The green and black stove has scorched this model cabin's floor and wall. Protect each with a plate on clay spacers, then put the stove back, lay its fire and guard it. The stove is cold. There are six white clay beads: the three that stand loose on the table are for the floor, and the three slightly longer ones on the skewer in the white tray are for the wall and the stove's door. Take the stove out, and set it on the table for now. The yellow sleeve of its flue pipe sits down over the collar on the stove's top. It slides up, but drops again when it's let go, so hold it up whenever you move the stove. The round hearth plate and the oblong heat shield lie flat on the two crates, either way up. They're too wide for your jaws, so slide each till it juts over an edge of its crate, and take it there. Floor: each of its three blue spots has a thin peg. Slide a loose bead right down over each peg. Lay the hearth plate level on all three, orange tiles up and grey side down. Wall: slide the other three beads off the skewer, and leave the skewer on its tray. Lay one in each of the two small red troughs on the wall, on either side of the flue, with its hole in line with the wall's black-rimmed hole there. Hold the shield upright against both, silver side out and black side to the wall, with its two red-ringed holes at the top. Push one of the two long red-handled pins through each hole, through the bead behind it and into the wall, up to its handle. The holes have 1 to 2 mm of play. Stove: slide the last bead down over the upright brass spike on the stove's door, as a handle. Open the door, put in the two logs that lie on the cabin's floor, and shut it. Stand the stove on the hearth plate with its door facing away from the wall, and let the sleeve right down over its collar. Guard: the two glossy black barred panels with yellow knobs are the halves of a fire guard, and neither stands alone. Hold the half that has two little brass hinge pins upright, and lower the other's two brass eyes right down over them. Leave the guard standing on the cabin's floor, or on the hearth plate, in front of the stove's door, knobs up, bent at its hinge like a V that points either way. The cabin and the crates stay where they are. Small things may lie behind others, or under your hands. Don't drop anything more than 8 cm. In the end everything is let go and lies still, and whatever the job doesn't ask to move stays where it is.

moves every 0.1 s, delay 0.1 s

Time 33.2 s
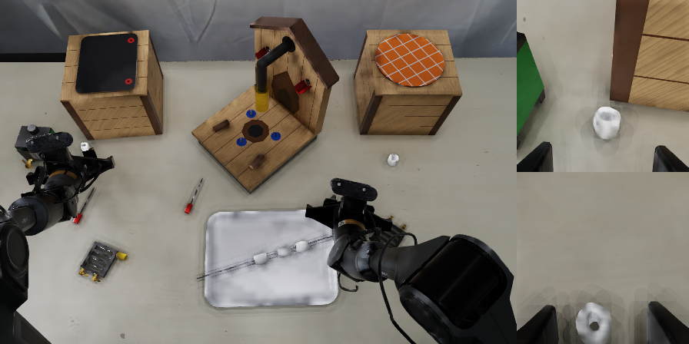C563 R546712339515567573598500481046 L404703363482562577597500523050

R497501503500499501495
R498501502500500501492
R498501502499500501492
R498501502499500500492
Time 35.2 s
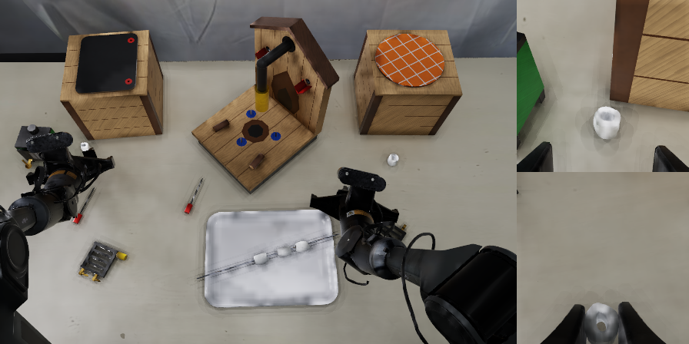C563 R548701344509564577598506483016 L404703363482562577597500523050

R490458524510486513500
R482461521507484513500
R471469517502482512500
R464475514498481510500
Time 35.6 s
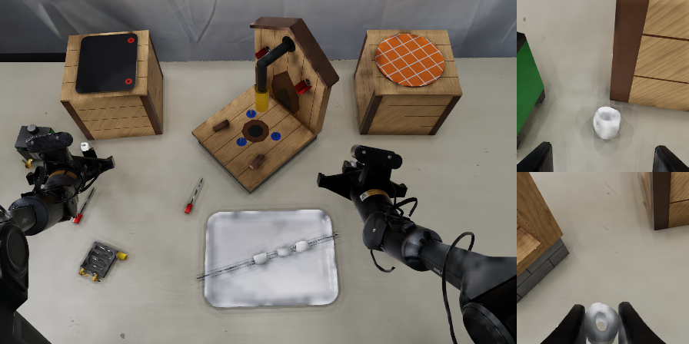C563 R544690351487557581598522500016 L404703363482562577597500523050

R459487512492483505500
R458496511489484500500
R457507518487487493500
R471510513490493493500
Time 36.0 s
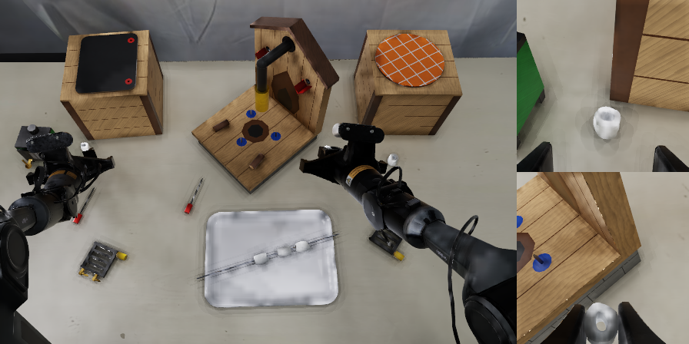C563 R530687356472564571595527514016 L404703363482562577597500523050

R485507506495498493500
R479509510495500490500
R467508525500504485500
R456507537505507481500
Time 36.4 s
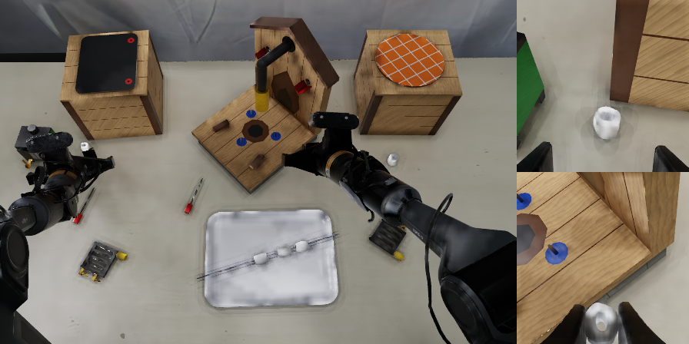C563 R522691360477572565597518515016 L404703363482562577597500523050

R460501534509507484500
R470497526510506488500
R487497514507505493500
R498496508504504496500
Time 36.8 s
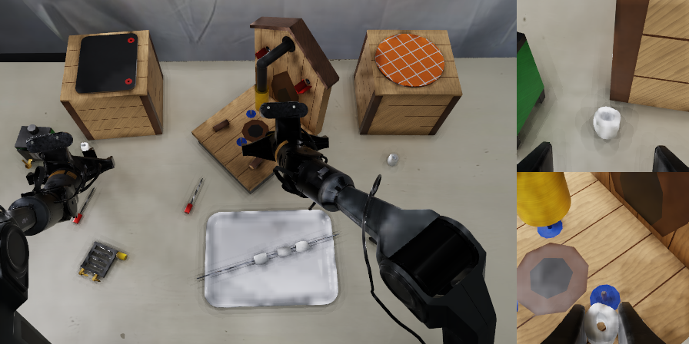C563 R509693369489568572599503512016 L404703363482562577597500523050

R503497504502502498500
R502496503
R501496503
R501497503
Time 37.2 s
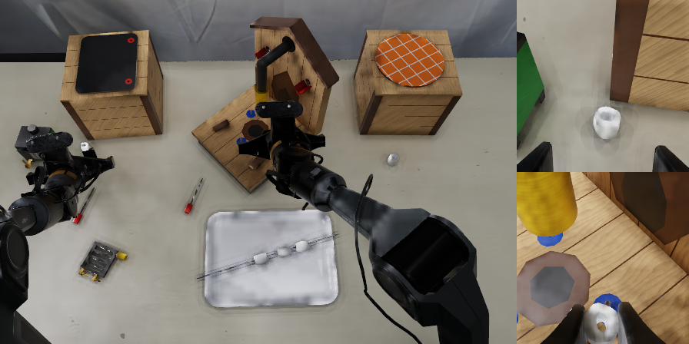C563 R509692369491567573599502511016 L404703363482562577597500523050

R501497503
R501496503
R501496503
R501496503
R501497502
R501496502
R502497502
R501497502
R501498506
R502499510
R502500513
R503501514
R503500509
